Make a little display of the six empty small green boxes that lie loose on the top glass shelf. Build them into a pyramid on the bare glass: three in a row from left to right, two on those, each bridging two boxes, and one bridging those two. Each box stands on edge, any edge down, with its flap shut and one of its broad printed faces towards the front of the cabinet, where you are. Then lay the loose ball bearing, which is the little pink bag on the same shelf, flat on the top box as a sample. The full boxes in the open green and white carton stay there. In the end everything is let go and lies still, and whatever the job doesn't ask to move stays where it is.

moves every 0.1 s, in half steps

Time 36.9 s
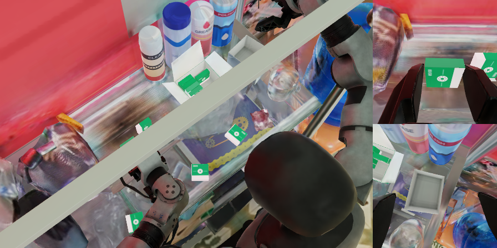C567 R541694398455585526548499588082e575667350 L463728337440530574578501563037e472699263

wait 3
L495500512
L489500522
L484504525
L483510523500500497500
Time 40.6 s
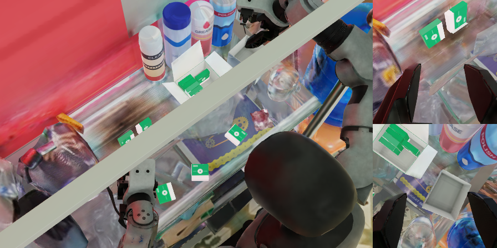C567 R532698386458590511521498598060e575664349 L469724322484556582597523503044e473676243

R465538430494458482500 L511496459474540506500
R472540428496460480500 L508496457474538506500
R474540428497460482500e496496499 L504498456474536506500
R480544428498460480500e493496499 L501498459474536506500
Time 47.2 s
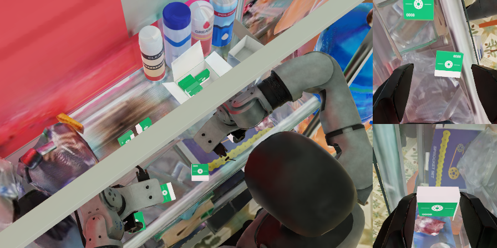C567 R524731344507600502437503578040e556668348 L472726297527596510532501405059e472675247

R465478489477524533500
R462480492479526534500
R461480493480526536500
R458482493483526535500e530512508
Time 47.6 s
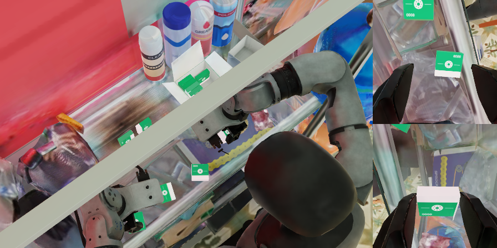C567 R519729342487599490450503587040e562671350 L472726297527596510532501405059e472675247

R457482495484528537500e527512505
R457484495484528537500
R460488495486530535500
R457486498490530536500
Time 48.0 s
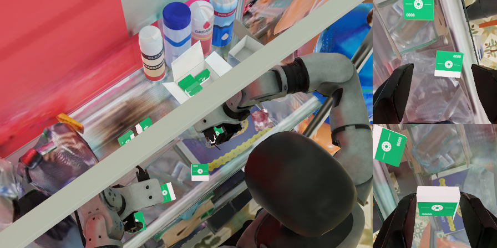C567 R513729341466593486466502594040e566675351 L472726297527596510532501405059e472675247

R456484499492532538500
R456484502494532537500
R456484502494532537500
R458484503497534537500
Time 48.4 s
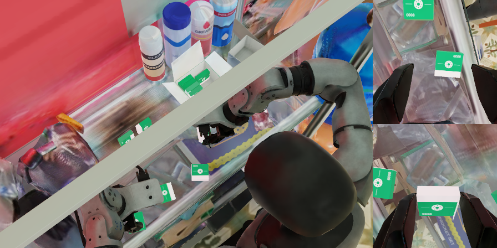C567 R506729341446584492486501599040e570681351 L472726297527596510532501405059e472675247

R459486505499534536500
R461486506500536534500
R459486507501536535500
R463486510503536534500
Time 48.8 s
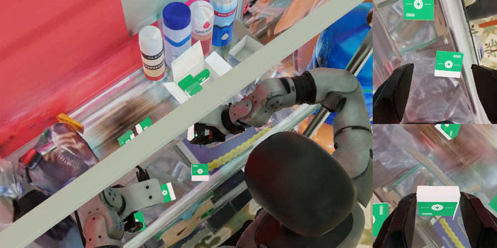C567 R500729343432573505508500600040e573689350 L472726297527596510532501405059e472675247

R464486511506536534500
R467484514508538531500
R470486517511538530500
R473486522512540529500e488556477
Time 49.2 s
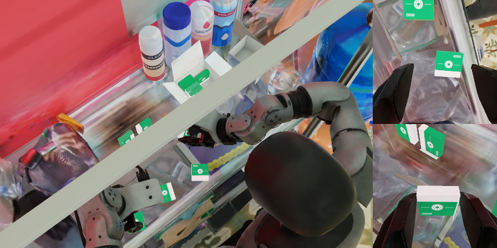C567 R495730344424561524530501595040e572697347 L472726297527596510532501405059e472675247

R476490522514540527500e484556473
R478488523515540526500
R480484530518542526500
R485494527516542521500
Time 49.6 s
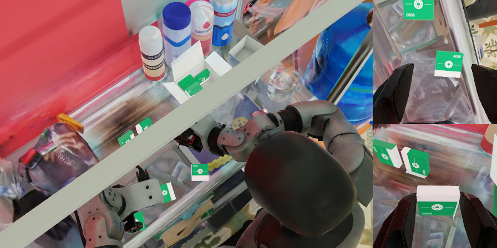C567 R490729347425548546552500585040e568706342 L472726297527596510532501405059e472675247

R486496525517542520500
R493494518512528513500
R494494516512526510500
R495496515512526510500
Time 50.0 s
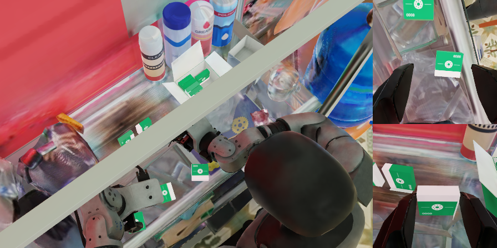C567 R489729351433539563568499573040e563711338 L472726297527596510532501405059e472675247

R492496512511526512500
R494496513511522509500
R494498513509516508500
R494498510506512505500
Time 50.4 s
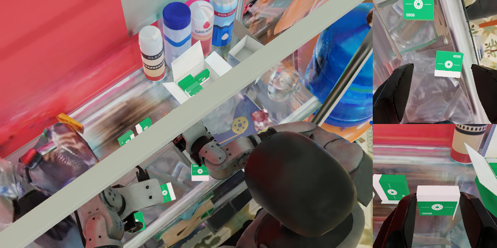C567 R487730354440533573577498564040e559713334 L472726297527596510532501405059e472675247

R495494503505506504500
R497494497
R497490495
R495490493
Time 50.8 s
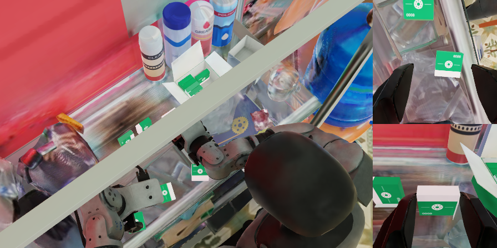C567 R487730355442533575579498562040e559713334 L472726297527596510532501405059e472675247

R495490493
R495490493
R495490493
R495490493
R495490493
R497492495
R497494495
R498496496
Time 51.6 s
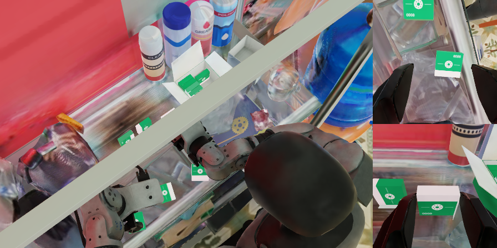C567 R487730354442531575578498562040e558713334 L472726297527596510532501405059e472675247

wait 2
R491500508
R483500517
R481506523502502501500
R483510523
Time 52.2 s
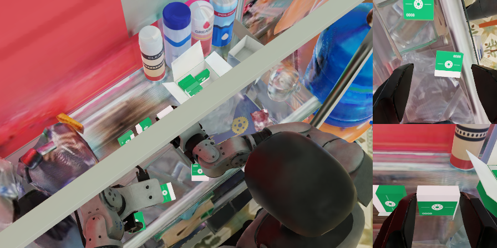C567 R484730356441531575578498562040e557712334 L472726297527596510532501405059e472675247

R487514515
R491514511
R495512506
R497510503
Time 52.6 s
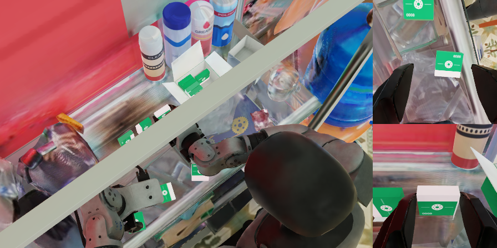C567 R483732358442530576579498561040e555713333 L472726297527596510532501405059e472675247

R500508500
R500508500
R500508500498500499514
R500506500498502499506
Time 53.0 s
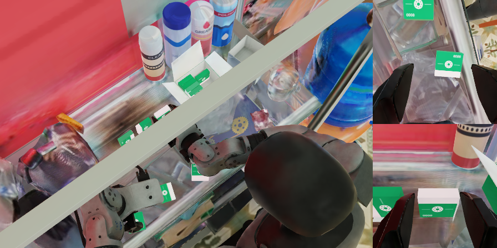C567 R483733358442530576579498561046e555713332 L472726297527596510532501405059e472675247

R501504498
R503504500
R502504501
hold
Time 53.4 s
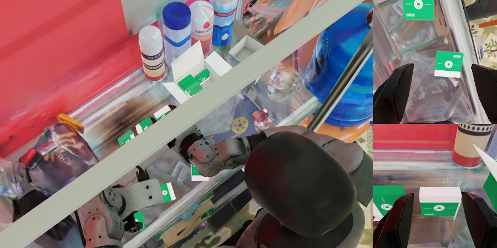C567 R482733358442530576579498561046e555713332 L472726297527596510532501405059e472675247

hold
R505500497
R508498491
R514494480
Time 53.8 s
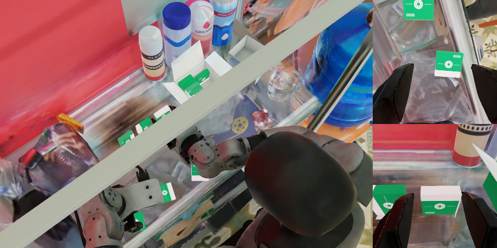C567 R483732356442530576579499561046e555713332 L472726297527596510532501405059e472675247

R518494476
R519494474501494496500
R516494475502490491500
R515496476504480483500
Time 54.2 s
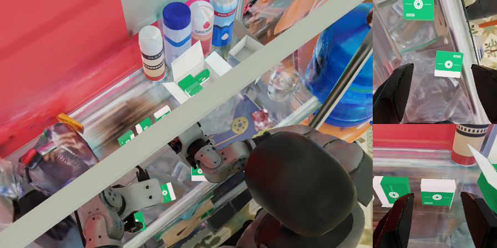C567 R486731353440530574577496564046e558713333 L472726297527596510532501405059e472675247

R512500473505472475500
R513500472508466470500
R510500467508464470500
R512500468506462468500
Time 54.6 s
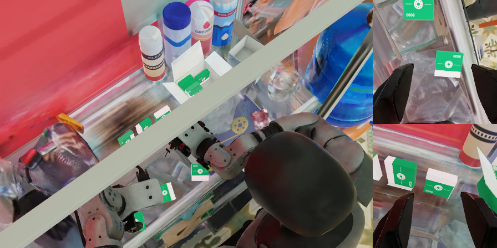C567 R489730349433537564562480576046e561709339 L472726297527596510532501405059e472675247

R512502468506464468500
R514502468506464468500e507474522
R514504468506464468500
R516500472508466470500
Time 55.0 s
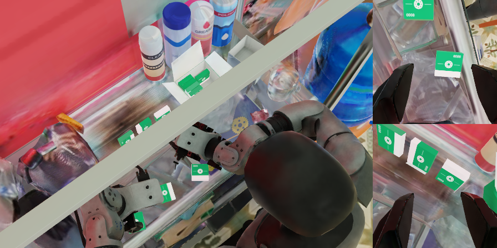C567 R491729344428546551539466586046e562704343 L472726297527596510532501405059e472675247

R515496473508466470500
R516500472508466470500
R519502472507466467500
R521504473507466467500
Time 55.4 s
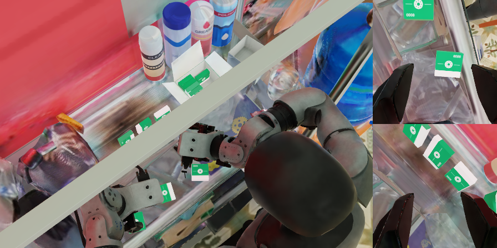C567 R493728340427556539514456589046e561697346 L472726297527596510532501405059e472675247

R521506473507466467500
R522506474507468467500
R522506474507468467500
R522506474507468467500
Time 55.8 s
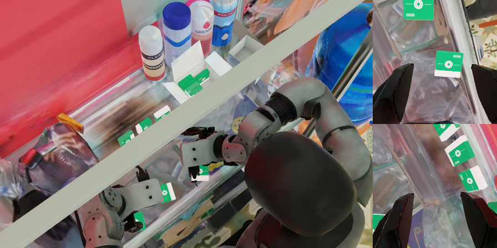C567 R496727335431566528487450586046e558690348 L472726297527596510532501405059e472675247

R522506477507468467500
R521506478507468467500
R521508478507468467500
R520508480509470468514
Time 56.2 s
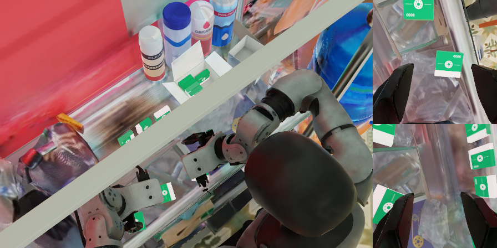C567 R499727330439578517459451577049e554683348 L472726297527596510532501405059e472675247

R520506483509470468514
R517504486510470469507e478444492
R516504487510470469500e479438490
R514508486510470469500
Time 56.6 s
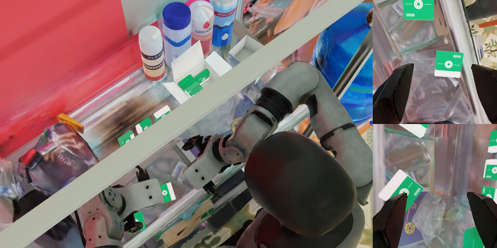C567 R502727327451587511436456563059e549674346 L472726297527596510532501405059e472675247

R516512487509472468500
R515510489510472469500
R511506491509472471500
R509508492509470471500e483456477
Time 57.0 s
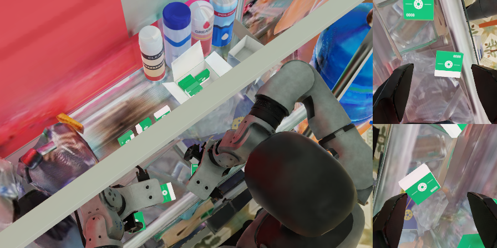C567 R504728323466594508417466545059e545667343 L472726297527596510532501405059e472675247

R508508494509470471500
R507510495509470471500
R505510497509472471500
R503510500509472474500
